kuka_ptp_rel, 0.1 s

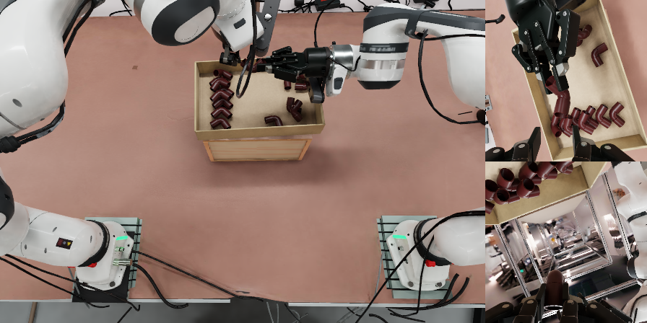R joints 16 4 18 -128 112 114 63, 428 -3 403, -3 100 1, -93 -3 36, 22. L joints -13 3 -38 -93 9 108 52, 423 56 464, 24 -10 -97, -93 25 -26, 40. Camera -55 34 1047, 32 2 -95, -1 -100 -2

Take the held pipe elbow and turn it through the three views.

R: PTP_REL {A1 0.00, A2 -0.02, A3 0.05, A4 0.04, A5 -0.07, A6 0.21, A7 -3.54}
R: GRIP(0.7)
L: PTP_REL {A1 -0.22, A2 0.11, A3 0.29, A4 0.20, A5 -0.20, A6 -0.35, A7 -8.95}
L: GRIP(40.3)
